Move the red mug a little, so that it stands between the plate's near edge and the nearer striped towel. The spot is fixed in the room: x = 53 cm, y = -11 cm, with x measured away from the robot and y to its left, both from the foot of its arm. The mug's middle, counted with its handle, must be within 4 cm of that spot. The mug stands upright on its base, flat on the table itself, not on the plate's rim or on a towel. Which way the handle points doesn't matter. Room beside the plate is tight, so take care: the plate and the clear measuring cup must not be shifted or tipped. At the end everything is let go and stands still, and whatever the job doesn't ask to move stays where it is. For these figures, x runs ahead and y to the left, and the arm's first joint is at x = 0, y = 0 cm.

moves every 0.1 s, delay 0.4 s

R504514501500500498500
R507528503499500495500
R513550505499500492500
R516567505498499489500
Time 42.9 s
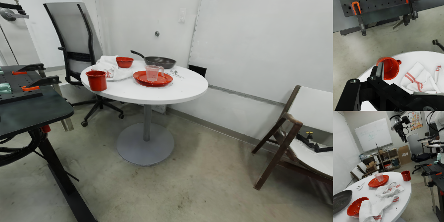C531 R412484392467594505445477581087e340380326

R519580506497498487500
R521587506496498486500
R522589506496497486500
R522588506496498486500
R521579506496498488500
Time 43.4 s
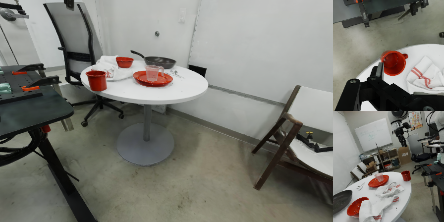C531 R416498394475597506445481581087e345379330

R519571506496498489500
R516556506497498492500
R513545506498499494500
R510527506499500496500
R508514507
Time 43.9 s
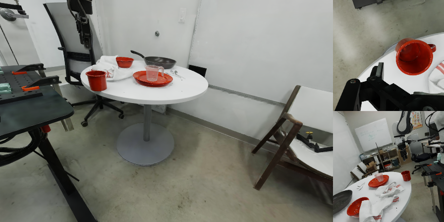C531 R423528396493600503442494581087e361378348

R507504507
R506500507
R505498506
R504499506
R502499505
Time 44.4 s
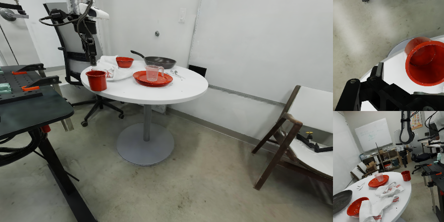C531 R426542396499600499440500580087e373383362

R501500503
hold
hold
hold
hold
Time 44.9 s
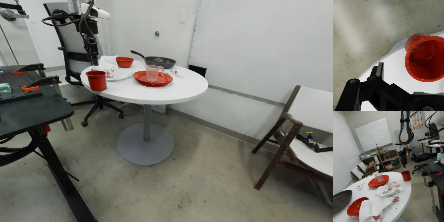C531 R427542397500600500440500580087e374383363

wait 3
R501508500500500500460
R502517501500500500460
R503529501499500500463
R504539500499499500473
R505541498499498501482
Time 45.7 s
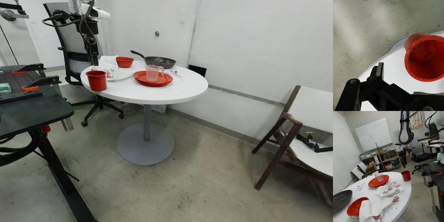C531 R427542398500600500441500581086e375383364

R506540496499498501491
R506532496
R506524497
R505515499
R504509499
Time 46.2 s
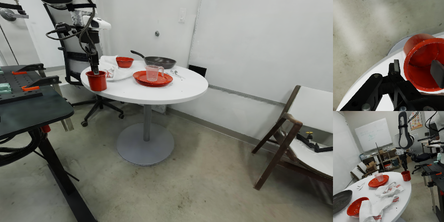C531 R426550399501600500442500581048e380387370

R503504499
R503502498
R503500498501498500460
R503500498501498500460
R503500497501499500460
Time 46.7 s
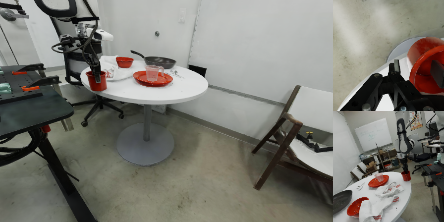C531 R427559398500600499442501581047e389394376

R502500497500499500465
R502500497500499500474
R501500498500499500483
R499500498500499500487
R499500498500500500487
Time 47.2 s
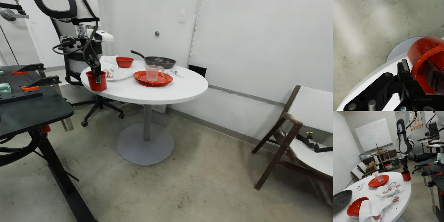C531 R427560399500600500442500581026e390394376

R499500498500500500488
R499500498
R499500498
R499500498
R499500498
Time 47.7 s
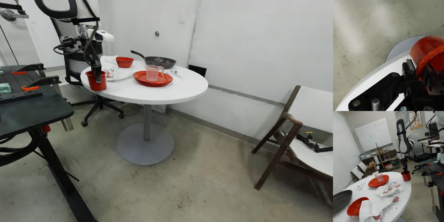C531 R428560398500600500441500580012e390394375

R499500498
R499500498
R499500498
R499500498
R499493498
R499487498
R500472499
R500458499
R511453509
R520452520
R523459524
R530471527
R536482529
R540490530
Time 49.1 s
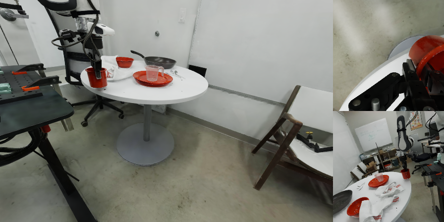C531 R431553397501600500440501580012e385391373

R543495531
R546498531
R547500531497501501490
R546509529497501501490
R542516527498501501490
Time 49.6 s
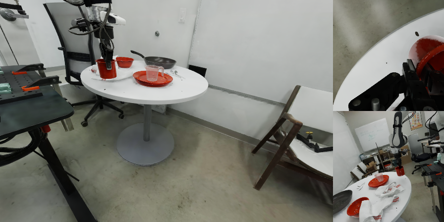C531 R441545405501600502440499580012e382388370

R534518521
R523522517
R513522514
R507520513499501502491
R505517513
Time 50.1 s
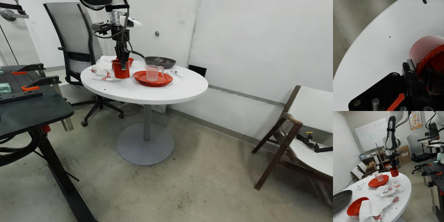C531 R456547413501600501440500580012e389394376

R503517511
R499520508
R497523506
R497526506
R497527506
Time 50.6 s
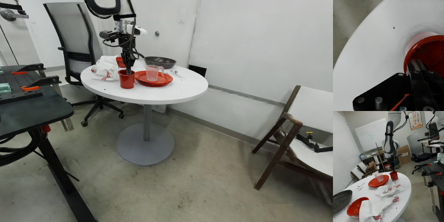C531 R461552415501600501441500580000e394399380

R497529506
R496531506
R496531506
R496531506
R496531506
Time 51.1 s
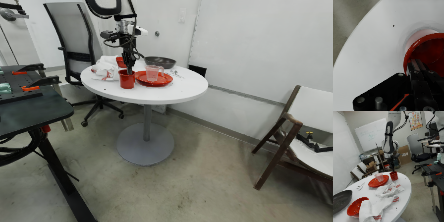C531 R461552416501600501441500581000e394400380

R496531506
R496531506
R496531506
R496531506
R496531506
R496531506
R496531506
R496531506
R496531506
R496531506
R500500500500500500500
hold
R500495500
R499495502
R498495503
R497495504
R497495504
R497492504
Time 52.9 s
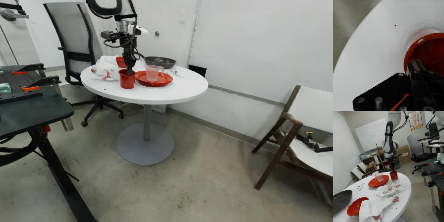C531 R462552415501600502442500581000e395400379

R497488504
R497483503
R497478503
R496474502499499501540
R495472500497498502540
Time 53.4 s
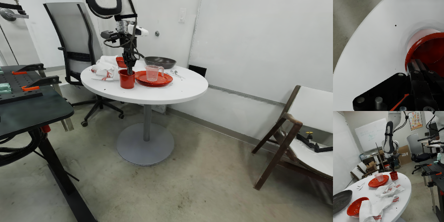C531 R462552415502600502442500581000e395399379

R495475499497498502540
R495479498497499502540
R496485498498500501540
R496489498498500501540
R496492498497500500540
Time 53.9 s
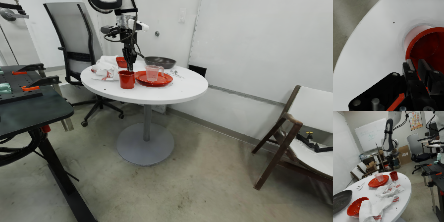C531 R462547416501600502441499581016e393397378

R496493498497500500540
R497493499498500500533
R497493499498500500524
R498493499498501500515
R498495499499501500507
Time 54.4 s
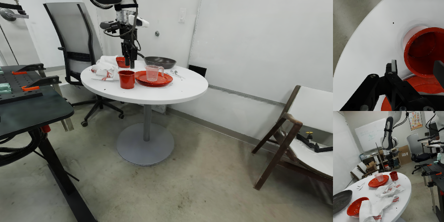C531 R462544416500600502440499580059e391395376

R498497500
hold
hold
hold
hold
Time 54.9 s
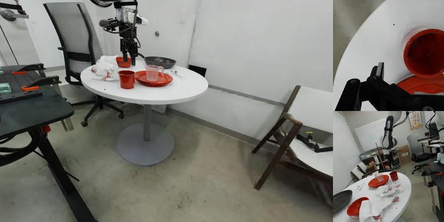C531 R461542415500600500440500580087e389394376

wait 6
R500509499500500500460
R499516498500500500460
R499528498500500500463
R499538498500500500473
R501540500501500500482
